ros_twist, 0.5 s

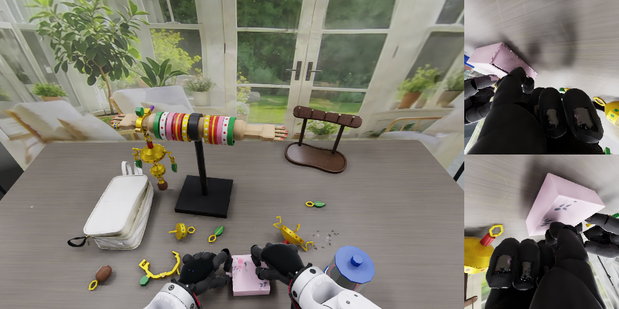R 358 -66 46, 0 70 -71, -100 0 -1, 0, tips -5 -148 198, 1 -143 187, -10 -117 108, 4 -115 106, 15 -113 96. L 348 -6 32, 7 -79 -61, 100 7 1, 5, tips -4 151 192, 0 149 177, -8 129 111, 4 125 96, 20 119 86. Camera 87 -21 690, 73 2 -68, 2 -100 -1

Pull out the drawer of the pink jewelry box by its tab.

right_twist: {linear: {x: 0.001, y: -0.001, z: 0.000}, angular: {x: 0.00, y: 0.00, z: 0.00}}
right_gripper: {position: 0.000}
right_thumb: {thumb_x: 0.000, thumb_y: 0.000, thumb_z: 0.000}
right_index: {index_x: 0.000, index_y: 0.000, index_z: 0.000}
right_middle: {middle_x: 0.000, middle_y: 0.000, middle_z: 0.000}
right_ring: {ring_x: 0.000, ring_y: 0.000, ring_z: 0.000}
right_little: {little_x: 0.000, little_y: 0.000, little_z: 0.000}
left_twist: {linear: {x: -0.003, y: 0.036, z: 0.000}, angular: {x: 0.00, y: 0.00, z: 0.00}}
left_gripper: {position: 0.000}
left_thumb: {thumb_x: 0.008, thumb_y: 0.005, thumb_z: -0.004}
left_index: {index_x: 0.002, index_y: -0.009, index_z: -0.008}
left_middle: {middle_x: 0.000, middle_y: 0.000, middle_z: 0.000}
left_ring: {ring_x: 0.000, ring_y: 0.000, ring_z: 0.000}
left_little: {little_x: 0.000, little_y: 0.000, little_z: 0.000}
